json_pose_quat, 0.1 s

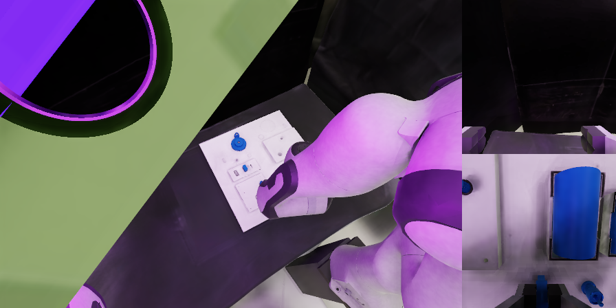R 289 -234 35, -12 -1 -99, -11 -99 2, 8. L 463 259 495, 85 2 -53, 1 -100 -2, 78. Camera 197 71 813, 39 -26 -89, -55 -83 0
{"right": {"position": [0.289, -0.234, 0.035], "rotation": [0.007, 0.997, -0.057, -0.058], "gripper": 0.008}, "left": {"position": [0.463, 0.259, 0.495], "rotation": [0.011, -0.875, 0.002, -0.485], "gripper": 0.078}}

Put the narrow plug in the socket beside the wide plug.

{"right": {"position": [0.311, -0.214, 0.072], "rotation": [0.001, 0.996, -0.062, -0.061], "gripper": 0.001}, "left": {"rotation": [0.011, -0.874, 0.002, -0.485]}}
